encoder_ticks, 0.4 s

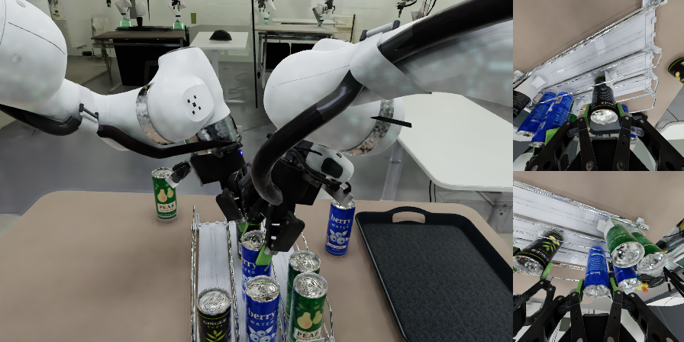R joints 21 -1 17 -121 26 122 90, 390 -10 153, -17 33 -93, -89 -45 0, 52. L joints -15 16 -18 -105 -19 128 -101, 523 4 118, -7 -37 -93, 99 -17 0, 52. Camera -85 -15 554, 88 1 -47, 2 -100 2
2284,2035,2239,667,2342,3436,3069,52,1879,2233,1838,850,1837,3501,902,52

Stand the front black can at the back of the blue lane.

2287,2052,2241,644,2350,3474,3055,11,1879,2233,1838,851,1837,3501,901,12
